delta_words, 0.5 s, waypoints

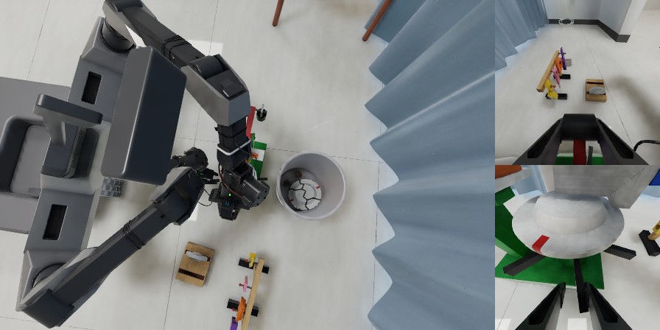R -120 934 104, 57 82 -7, -11 -1 -99, 25. L -59 796 -23, -14 77 -62, -98 0 22, 36. Camera 1080, 0 99 16, 100 0 0

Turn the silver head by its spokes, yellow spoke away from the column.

R right 4 down 1 away 24 cw 1 close 1 L down 4 near 1 tipnear 1 close 36
